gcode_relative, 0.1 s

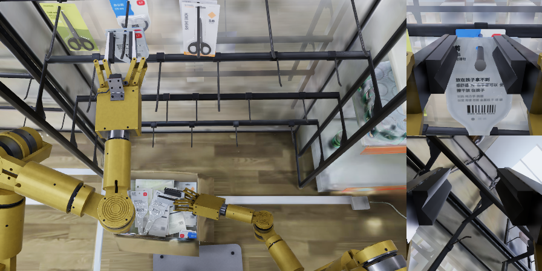R 326 99 600, 31 93 -20, -61 36 71, 44. L 546 113 1250, 100 1 -3, 1 -100 0, 35. Camera 68 -50 1909, 35 -1 -94, -5 -100 -1

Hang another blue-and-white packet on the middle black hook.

T1 G91 G1 X0.0 Y0.0 Z0.0 A0.0 B0.0 C0.0 S45.4
T2 G91 G1 X-4.8 Y1.1 Z0.8 A0.0 B0.0 C0.0 S34.4
